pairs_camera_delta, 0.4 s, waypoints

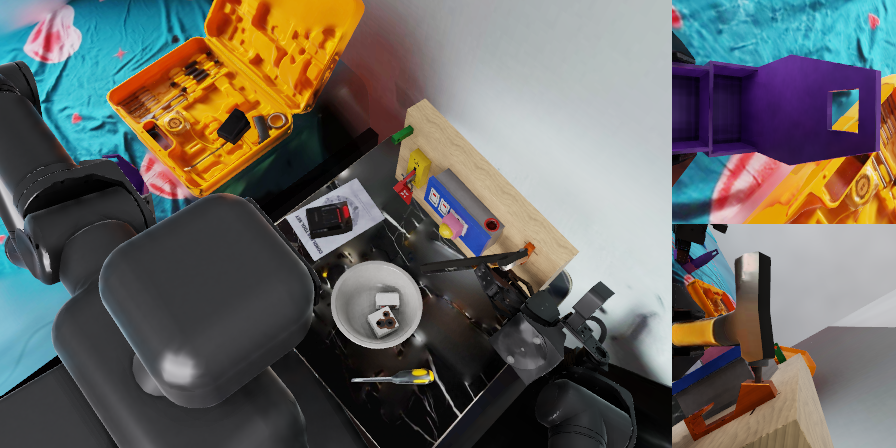R 261 77 978, -60 -72 34, 69 -25 68, 18. L -441 -27 1210, -10 -23 97, 99 -12 7, 61. Camera 1086, 0 -45 -89

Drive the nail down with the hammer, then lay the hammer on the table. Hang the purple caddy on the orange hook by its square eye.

R: position x=+2 y=+0 z=-2 rotation rx=-0.4 ry=+0.5 rz=+1.1 grip=-18 | L: position x=+0 y=+0 z=+0 grip=-41
